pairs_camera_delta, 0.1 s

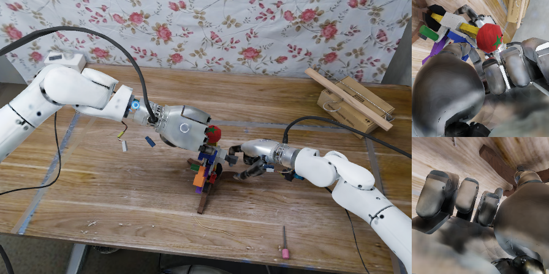R 84 99 960, -69 55 47, 22 78 -59, 30, tips 30 -139 245, 30 -178 245, 29 -143 144, 51 -138 138, 63 -148 117. L -8 28 794, 32 17 93, 95 3 -33, 0, tips -35 164 222, -36 171 222, -14 157 133, 6 159 130, 23 168 117. Camera 891, 0 -60 -80

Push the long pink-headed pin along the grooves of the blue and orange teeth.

R: position x=+0 y=+0 z=+0 grip=+2 thumb thumb_x=+0 thumb_y=-1 thumb_z=+0 index index_x=+0 index_y=+0 index_z=+0 | L: position x=+1 y=+6 z=+6 rotation rx=-0.3 ry=+0.1 rz=-0.1 thumb thumb_x=+0 thumb_y=+0 thumb_z=+0 index index_x=+0 index_y=+0 index_z=+0 middle middle_x=+0 middle_y=+0 middle_z=+0 ring ring_x=+0 ring_y=+0 ring_z=+0
